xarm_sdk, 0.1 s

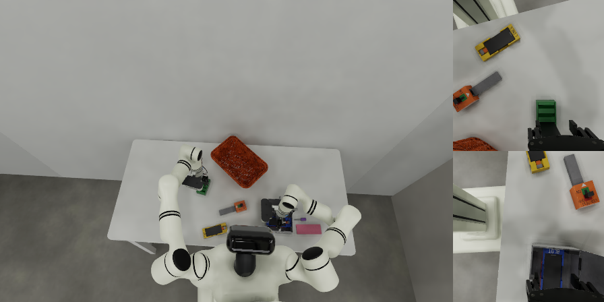R 251 -183 92, -1 2 -100, 100 -2 -1, 60. L 436 204 119, 0 0 -100, 28 96 0, 53. Camera -90 48 1405, 48 1 -87, 0 -100 -1
right.set_servo_cartesian([250.6, -183.1, 91.7, -179.5, -1.2, 89.0])
right.set_gripper_position(826)
left.set_servo_cartesian([436.4, 204.4, 118.5, 180.0, 0.0, 163.9])
left.set_gripper_position(741)

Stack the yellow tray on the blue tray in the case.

right.set_servo_cartesian([244.7, -110.4, 92.6, -179.2, -3.0, 93.4])
right.set_gripper_position(841)
left.set_servo_cartesian([436.3, 203.0, 118.8, 180.0, 0.0, 163.9])
left.set_gripper_position(749)
